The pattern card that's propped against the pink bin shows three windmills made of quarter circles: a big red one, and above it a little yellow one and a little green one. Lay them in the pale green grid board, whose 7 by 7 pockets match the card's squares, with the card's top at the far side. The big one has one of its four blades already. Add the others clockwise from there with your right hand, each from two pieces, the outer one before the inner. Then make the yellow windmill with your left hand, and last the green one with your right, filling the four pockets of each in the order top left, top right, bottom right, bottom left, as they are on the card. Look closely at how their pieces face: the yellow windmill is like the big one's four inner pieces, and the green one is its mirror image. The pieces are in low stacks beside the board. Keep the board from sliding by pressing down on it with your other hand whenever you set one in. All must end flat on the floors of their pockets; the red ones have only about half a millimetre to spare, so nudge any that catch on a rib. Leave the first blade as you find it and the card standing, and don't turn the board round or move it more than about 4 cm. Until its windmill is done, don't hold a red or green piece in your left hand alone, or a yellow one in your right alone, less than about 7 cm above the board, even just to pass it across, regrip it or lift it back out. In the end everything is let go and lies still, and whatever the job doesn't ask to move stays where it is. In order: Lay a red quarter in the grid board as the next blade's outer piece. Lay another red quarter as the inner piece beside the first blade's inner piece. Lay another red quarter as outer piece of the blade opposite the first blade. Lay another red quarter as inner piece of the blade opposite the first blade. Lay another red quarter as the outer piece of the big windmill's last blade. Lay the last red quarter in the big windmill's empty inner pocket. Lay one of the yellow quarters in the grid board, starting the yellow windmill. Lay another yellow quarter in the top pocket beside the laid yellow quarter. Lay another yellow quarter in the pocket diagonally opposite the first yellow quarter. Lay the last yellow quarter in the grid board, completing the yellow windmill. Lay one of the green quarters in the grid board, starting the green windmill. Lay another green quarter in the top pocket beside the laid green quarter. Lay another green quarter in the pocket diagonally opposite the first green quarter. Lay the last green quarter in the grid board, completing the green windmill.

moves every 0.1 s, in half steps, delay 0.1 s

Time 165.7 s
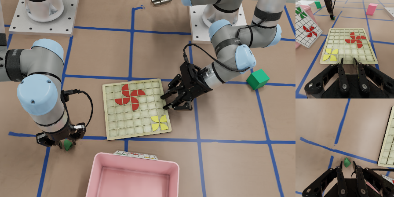C561 R452701318500600500595500530040 L529702358430571488483500599039

hold
R500500500500500500469
R500500500500500500477
R500494500500500500477
R500490500500500500477
R500476500
R500464500
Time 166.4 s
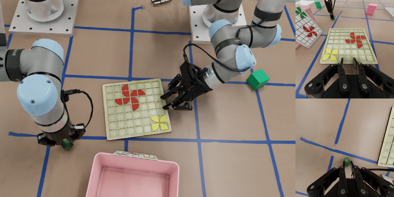C561 R452700318500600500595500530023 L529702358430571488483500599039

R500448500
R500438500
R500448500
R500462500
R500476500
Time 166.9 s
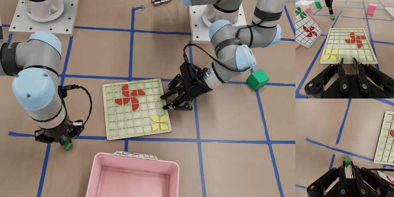C561 R452693318500600500595500530023 L529702358430571488483500599039

R500486500
R502492499
hold
hold
hold
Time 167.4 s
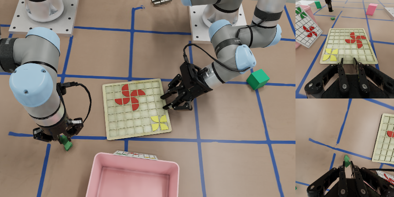C561 R452691318500600500595500530023 L529702358430571488483500599039

R500504500
R500504500
hold
R500504500
R499504503
R499504503
R499504503
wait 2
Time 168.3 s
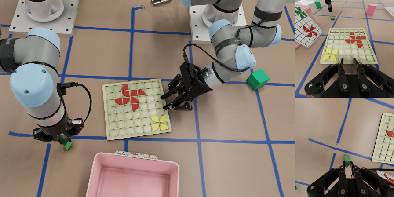C561 R452692318500600500595500530023 L529702358430571488483500599039

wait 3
R526504504500490500490
R589518517500462500490
R670538541500426500490
R741552566500394500490
R707546560500408500490
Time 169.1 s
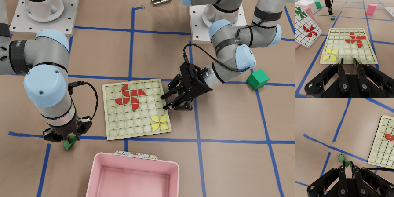C561 R465695321500600500588500548023 L529702358430571488483500599039

R714548574500404500490
R674540568500422500490
R626528550498444501490
R581518533497464499490
R545508517497480499490
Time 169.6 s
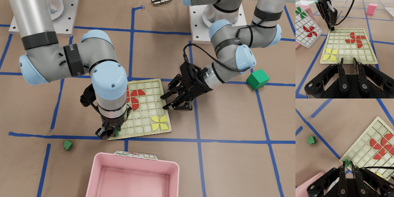C561 R492701330499600500561500579023 L529702358430571488483500599039

R523504507499490498490
R512502503
R507500501
R504500500
hold
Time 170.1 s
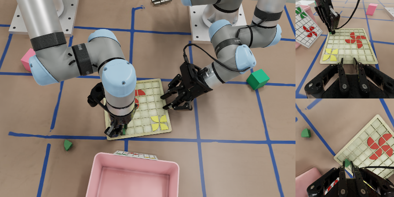C561 R494702331500600500557500582023 L529702358430571488483500599039

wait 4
R500504500
R500506500501504502490
R502506499
R502506499
R500504500
